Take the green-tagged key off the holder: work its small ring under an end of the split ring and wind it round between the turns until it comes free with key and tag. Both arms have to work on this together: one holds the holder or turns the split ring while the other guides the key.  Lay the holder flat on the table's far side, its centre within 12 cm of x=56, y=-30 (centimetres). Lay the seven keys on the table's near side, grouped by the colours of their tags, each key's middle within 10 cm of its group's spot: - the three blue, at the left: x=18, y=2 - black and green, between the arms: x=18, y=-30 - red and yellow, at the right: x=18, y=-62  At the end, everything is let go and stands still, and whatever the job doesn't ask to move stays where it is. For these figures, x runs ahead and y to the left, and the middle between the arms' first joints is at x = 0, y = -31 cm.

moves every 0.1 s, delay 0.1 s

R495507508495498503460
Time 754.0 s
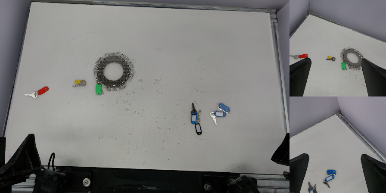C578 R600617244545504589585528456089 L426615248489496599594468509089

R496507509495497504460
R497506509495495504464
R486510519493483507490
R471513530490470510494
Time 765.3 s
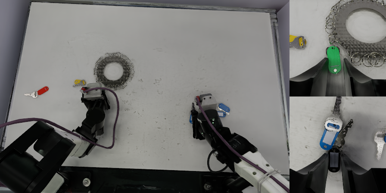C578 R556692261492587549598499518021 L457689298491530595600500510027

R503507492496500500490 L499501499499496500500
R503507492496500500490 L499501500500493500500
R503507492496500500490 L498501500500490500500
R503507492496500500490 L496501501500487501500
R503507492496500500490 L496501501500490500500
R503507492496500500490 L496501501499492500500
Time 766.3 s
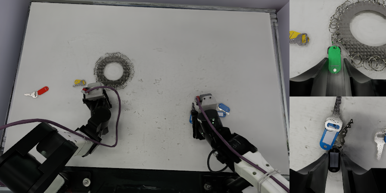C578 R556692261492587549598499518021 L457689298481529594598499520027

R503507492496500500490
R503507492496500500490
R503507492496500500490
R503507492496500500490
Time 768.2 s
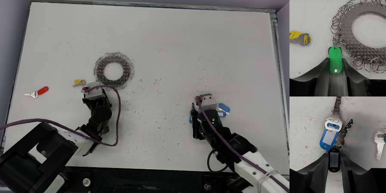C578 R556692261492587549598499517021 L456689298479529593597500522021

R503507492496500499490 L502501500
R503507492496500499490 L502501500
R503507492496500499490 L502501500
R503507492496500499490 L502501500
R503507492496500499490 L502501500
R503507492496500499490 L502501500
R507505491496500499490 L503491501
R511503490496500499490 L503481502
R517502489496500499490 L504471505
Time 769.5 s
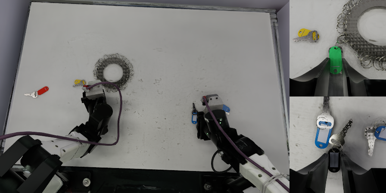C578 R561691260493588547599500514020 L454688296476537590597511522021

R486462496499495500490 L518458520511505490490
R472462497500494501490 L520461514512509489490
R468466496500494501490 L521461513513510488490
R464474497500497501490 L521461511514511488490
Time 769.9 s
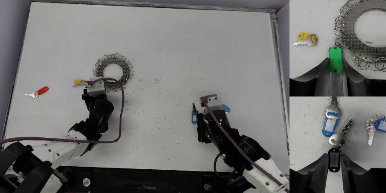C578 R555683257490589545598500522020 L455685296479540589598512517021

R464483497501500500490 L520464509514511488490
R458488496501499500490 L520464508514512488490
R468487500 L520462511515510487490
R466485502503502502490 L522459513516510486490
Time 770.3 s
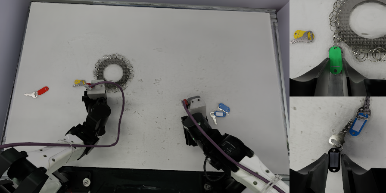C578 R544683254490591541596498527020 L456687293487543589599514508021

R463484502504502503490 L523458514517510486490
R454484499504500503490 L524458512517511486490
R463484500503500503490 L522458513517509486490
R463486501504501503490 L523457513517510486490
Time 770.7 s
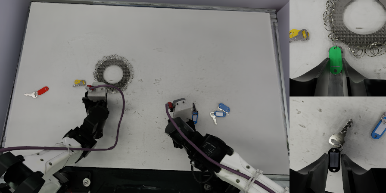C578 R534683253489591541596498529020 L458687292493544590599512502021

R461487501504500503490 L525457513517511486490
R453489498504498503490 L526457511516512486490
R463488501503499503490 L524457513516510486490
R469498507504501504490 L527456513516512486490
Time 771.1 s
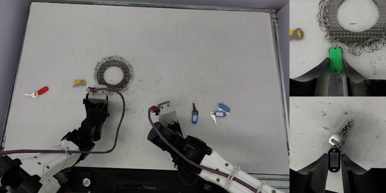C578 R524685250489591540594497533020 L460687290500544590599511494021

R472507513504503505490 L529457512516514486490
R475505513505503505490 L526458512516512486490
R478505512505502505490 L528457513516513486490
R481500512505501506490 L530455513517515485490
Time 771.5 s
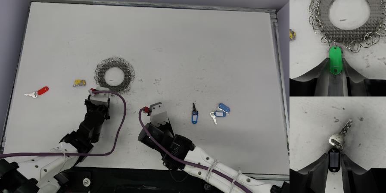C578 R519691251490591540595496532020 L463687288510546588598510484021

R484497510504501506490 L533454514517517485490
R488496507503501504490 L534454514517518485490
R492495505502501503516 L536452516517519485490
R492495504502501503516 L537452516517519485490
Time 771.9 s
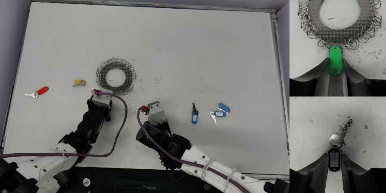C578 R517692253488590542595498532021 L467688287522547585596507471021

R493495504502501503515 L537453517517520485490
R493495503501500503500 L538453518517520485490
R495480505 L537453519517520486490
R496465507 L537453520516519486490
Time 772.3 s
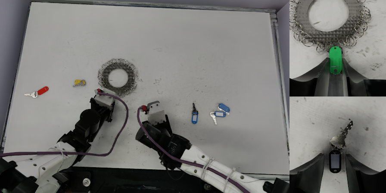C578 R516692253488589543595498531035 L471688286534547581591504459021

R496461508 L535451521517516486490
R497457517507498505482 L538451524517517486490
R501460523513495508482 L540451525518518486490
R505468533519492509487 L541451527518520486490
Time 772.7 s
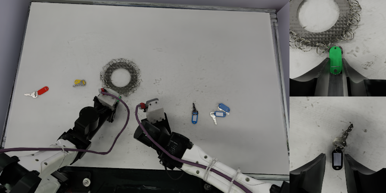C578 R515685256485588545595500531018 L477688287546547575585501447021

R507477541524490510500 L542450526518520486490
R506484550527489511500 L540450525517521486490
R503485556528489512500 L539450524517521486490
R496480549525490511500 L533450522517517486490
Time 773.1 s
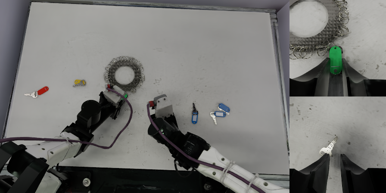C578 R520686263478580556593500537018 L482688289557546568577498437021

R490474546526489514500 L533450522518517486490
R487472543527487517500 L534450522518518486490
R492476543528486518500 L536450525518520486490
R495476547530486519500 L536450526518520486490
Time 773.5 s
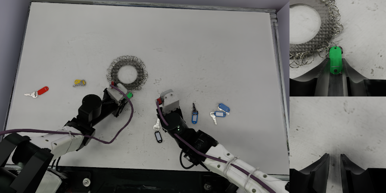C578 R524688274469567568591499542018 L487689290567544560569495428021

R492473549532485520500 L535450524518521487490
R490472549533484520500 L535450523518521487490
R486466538528486517500 L535451522517522487490
R485466524521489512500 L534453521516522487490
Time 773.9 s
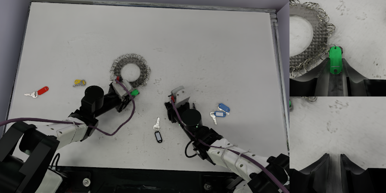C578 R528690288455544578587502549018 L494688293578540548556492417021

R485467512515491507500 L533454520516522488490
R486470508512493505500 L532455519516521488490
R490476506509495504500 L536455517516517489490
R491479505508496503500 L537456516515513489490
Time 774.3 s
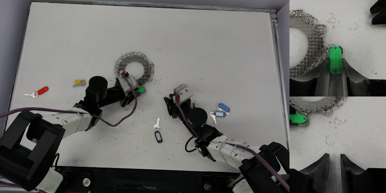C578 R526686290450536579585502553018 L500687296586536537543490410021

R493482505507496502500 L537457514515509490490
R495485504505498502500 L532457512515507490490
R497488503503499502500 L530457509514506491490
R498491503 L527457510514504491490
